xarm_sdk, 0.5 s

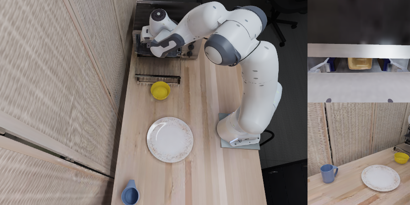R 438 -471 146, 1 -26 -97, -100 -4 -1, 78. Camera 408 351 1084, 3 -42 -91, -100 -6 0
arm.set_servo_cartesian([438.4, -471.4, 145.6, -179.7, -14.9, -88.1])
arm.set_gripper_position(838)

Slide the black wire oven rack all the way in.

arm.set_servo_cartesian([431.9, -386.8, 156.6, -180.0, -8.7, -88.3])
arm.set_gripper_position(850)
